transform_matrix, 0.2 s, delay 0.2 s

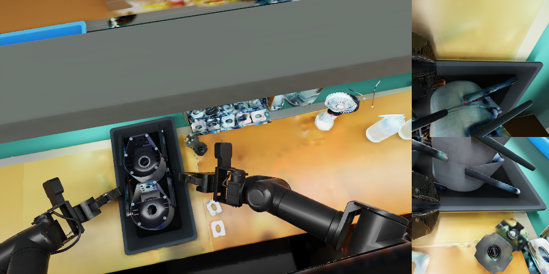R 382 129 22, 41 60 -69, 3 -77 -64, 10. L 373 348 22, 45 -57 -69, 2 -76 65, 10. Camera 177 87 991, 32 -6 -95, -19 -98 0
right matrix: 0.912 0.029 0.408 0.382 -0.242 -0.766 0.596 0.129 0.330 -0.643 -0.691 0.022; gripper: 0.010
left matrix: 0.893 0.020 0.449 0.373 0.304 -0.763 -0.571 0.348 0.331 0.646 -0.688 0.022; gripper: 0.010

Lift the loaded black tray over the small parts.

right matrix: 0.915 0.039 0.402 0.381 -0.231 -0.766 0.600 0.124 0.332 -0.642 -0.692 0.028; gripper: 0.024
left matrix: 0.896 0.025 0.444 0.370 0.304 -0.763 -0.571 0.353 0.324 0.646 -0.691 0.025; gripper: 0.024
